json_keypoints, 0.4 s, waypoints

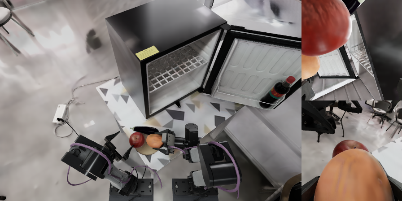R 198 30 112, 17 97 -20, 96 -12 23, 68. L 197 184 129, 77 -62 -15, 64 70 32, 89. Camera -94 37 962, 53 2 -85, 0 -100 -2
{"right": {"points": [177.2, -85.6, 135.5, 155.4, 35.7, 101.5, 240.5, 24.7, 122.2]}, "left": {"points": [105.5, 259.0, 146.8, 232.2, 222.4, 146.2, 162.7, 145.7, 111.2]}}

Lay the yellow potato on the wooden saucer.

{"right": {"points": [188.6, -80.5, 92.9, 159.7, 39.1, 61.4, 242.3, 30.4, 62.4]}, "left": {"points": [105.4, 258.8, 146.8, 232.2, 222.4, 146.4, 162.6, 145.4, 111.2]}}
